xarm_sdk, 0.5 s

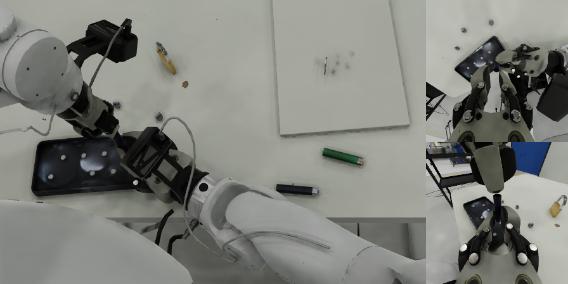R 388 111 67, 47 88 0, 88 -47 0, 12. L 391 121 127, 16 -8 -98, -46 -89 -1, 18. Camera 3 -215 860, 44 21 -87, 12 -98 -17
right.set_servo_cartesian([387.7, 110.9, 67.5, -64.1, -89.9, -54.1])
right.set_gripper_position(79)
left.set_servo_cartesian([390.8, 120.7, 127.3, -179.6, -10.4, -27.3])
left.set_gripper_position(123)

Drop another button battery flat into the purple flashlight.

right.set_servo_cartesian([387.7, 110.9, 67.5, -78.1, -89.9, -40.1])
right.set_gripper_position(0)
left.set_servo_cartesian([374.9, 192.3, 102.3, -179.6, -10.3, -15.2])
